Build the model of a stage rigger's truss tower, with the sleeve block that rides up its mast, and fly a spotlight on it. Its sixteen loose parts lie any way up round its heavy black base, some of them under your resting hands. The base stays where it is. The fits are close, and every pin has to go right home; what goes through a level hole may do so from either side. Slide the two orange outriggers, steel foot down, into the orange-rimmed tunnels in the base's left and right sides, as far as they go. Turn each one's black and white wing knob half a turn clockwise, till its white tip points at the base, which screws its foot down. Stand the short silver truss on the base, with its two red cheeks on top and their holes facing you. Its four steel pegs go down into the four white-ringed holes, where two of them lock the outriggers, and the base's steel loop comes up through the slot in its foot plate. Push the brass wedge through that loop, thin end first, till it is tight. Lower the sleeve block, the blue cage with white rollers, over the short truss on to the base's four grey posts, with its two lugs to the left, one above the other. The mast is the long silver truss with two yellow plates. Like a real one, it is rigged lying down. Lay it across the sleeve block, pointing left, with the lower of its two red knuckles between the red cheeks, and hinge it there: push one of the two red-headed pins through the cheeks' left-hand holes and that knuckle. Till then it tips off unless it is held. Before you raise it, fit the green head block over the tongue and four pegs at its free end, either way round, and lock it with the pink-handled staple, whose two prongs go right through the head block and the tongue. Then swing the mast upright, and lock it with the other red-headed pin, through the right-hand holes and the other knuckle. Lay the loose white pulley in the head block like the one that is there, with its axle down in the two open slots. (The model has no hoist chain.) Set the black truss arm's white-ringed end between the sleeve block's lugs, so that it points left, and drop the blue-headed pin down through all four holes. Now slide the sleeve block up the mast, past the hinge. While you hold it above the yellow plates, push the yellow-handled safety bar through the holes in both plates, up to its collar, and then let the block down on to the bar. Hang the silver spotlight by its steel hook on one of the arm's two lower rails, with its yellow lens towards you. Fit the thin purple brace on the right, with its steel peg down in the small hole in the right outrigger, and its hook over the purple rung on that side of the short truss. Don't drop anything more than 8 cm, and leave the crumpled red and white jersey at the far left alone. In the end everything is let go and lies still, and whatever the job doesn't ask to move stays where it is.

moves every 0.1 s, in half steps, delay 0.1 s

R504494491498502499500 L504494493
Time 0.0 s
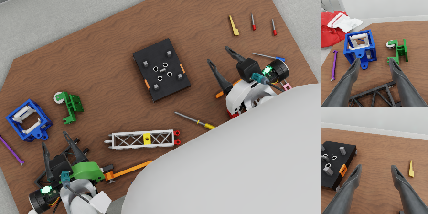C580 R527683308446527580582496556041e568658237 L447684266452527583587509548042e487657195

R511488483 L510488485497500496500
R515486478496502498500 L512486481
R513486478495504497500 L512486481497502496500
R513488478494504499500e528494485 L512486481e493494470
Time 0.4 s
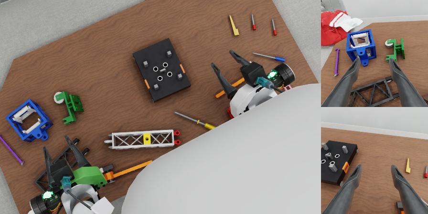C580 R529680305448529580583496555041e570657234 L449681263452529583588508548042e488657191

R513488478494504499500e533492487 L510486480496500498500e491492469
R513490478 L512488481495502497500
R513488478496502498500 L512488481
R513488478495504497500 L512488479497502496500
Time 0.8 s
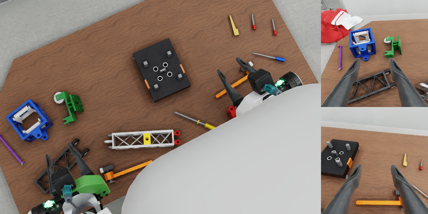C580 R531678300450532581584498553041e574656230 L451679259453532583588507547042e488656186

R513488478495504497500 L512488479495502496500
R513488478e524488483 L512486481497500496500
R515490478496504498500e526488488 L511488483497500496500
R513492478495502497500 L510490480
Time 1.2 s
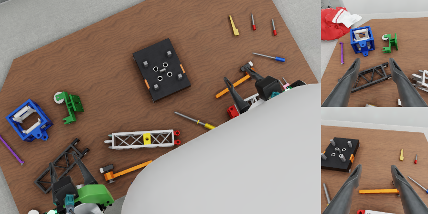C580 R534675296453535581586498551041e577654226 L454676256455535582589506546042e489654181

R514492476495502497500 L511492477497500496500
R514494476495504497500 L513494478495502496500
R516494477495504497500 L513492478495502496500
R515494474494504499500 L513492478
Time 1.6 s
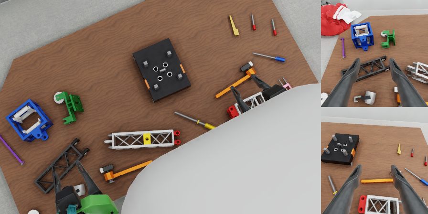C580 R537673291455538581587498550041e580651222 L457674251457538582589504545042e491652177

R515494474495504497500 L512492479497500496500
R514494476495504497500 L512492479495500496500
R513494478 L511492478495502496500e498484477
R512496479496502498500e518484486 L510496480e497484479
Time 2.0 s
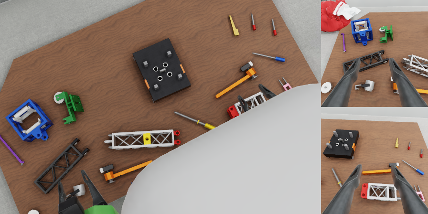C580 R540672286457542580588499547041e582648217 L459672247458541581589503545042e493649173

R512498481496504498500e519484489 L511498483496502498500
R510500480 L510498485
R511498483496502500500 L509498487497500496500
R509498487 L509498487
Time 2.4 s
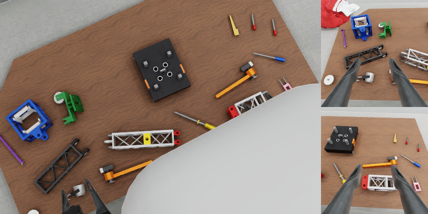C580 R542671283459544580589499546041e585645214 L461672243460544580590502544042e493646169

R508500488496502498500 L506498487
R508500488 L505498489498500499500
R506500487 L504498491
R505498489498502499500 L504500491498500499500
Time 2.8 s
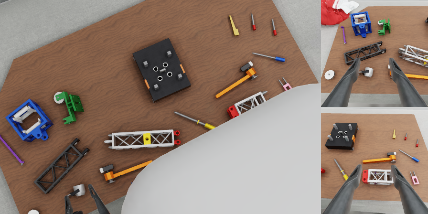C580 R544671280460546580589500545041e586643212 L463671241460545580590502544042e494645167

R504498491 L504500493
R504500493 L504498493499500497500
R505500494 L504498493
R505498494498502499500 L503500495
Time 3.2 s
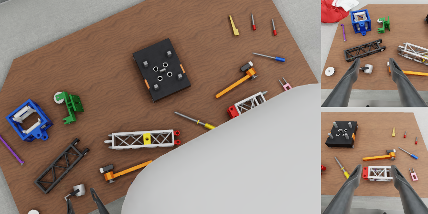C580 R545671278461547580590500544041e586642211 L463671240461546580590501544042e495643166

R503498495 L503498495
R503500495 L503498495498502499500
R504500493 L503498495
R504500493 L504500495
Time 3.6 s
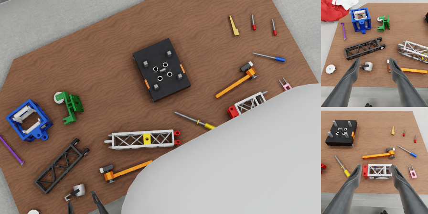C580 R545671277462547579590500543041e587641210 L464671238461547579590501544042e495642165

R503500495498502499500 L504500495
R503500495 L504500497
R503498495 L502498496
R503498495 L504498495498500499500
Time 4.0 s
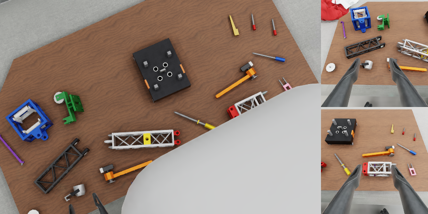C580 R546671276463548579590500543041e587640209 L465671238461547579590501543042e495642165

R504498495498500499500 L504498495
R504500495 L502500496
L501500498
hold
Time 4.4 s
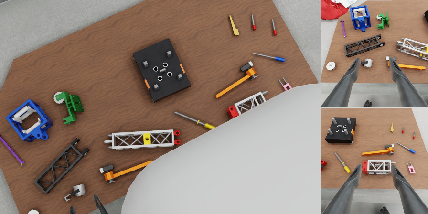C580 R547671275463549579591500542041e587639208 L465671237462548579590501543042e496641164

hold
hold
L504492497504506502478
L507486495508512506478
L511480492511518514488
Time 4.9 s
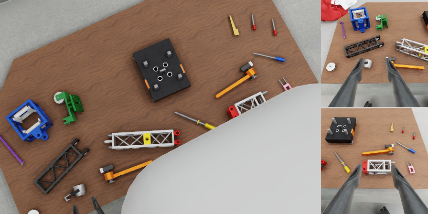C580 R547671275463549579591500543041e587639208 L466670237463546581591501541026e495640163

L512476490514522518500
L508484493510516512500
L509486495511518514500
L512480495515524519500
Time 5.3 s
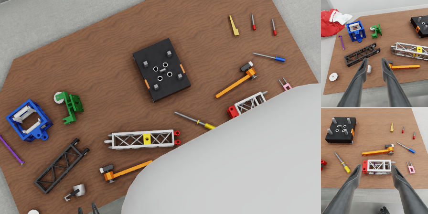C580 R547671275463549579591500543041e587639208 L468665235470534589595508529020e493636160

L513482495516524521500
L513484497516524521500
L513486497518524522500
L512486499518524522500
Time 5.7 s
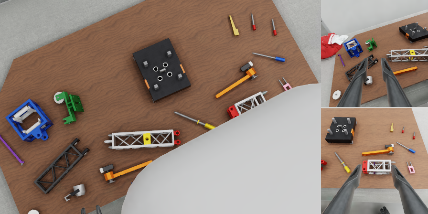C580 R547671275463549579591500543041e587639208 L470661235482518597597520514020e490634158

L511488501518522522500
L510488503520522523500
L510490503520522523500
L509492504520522523500
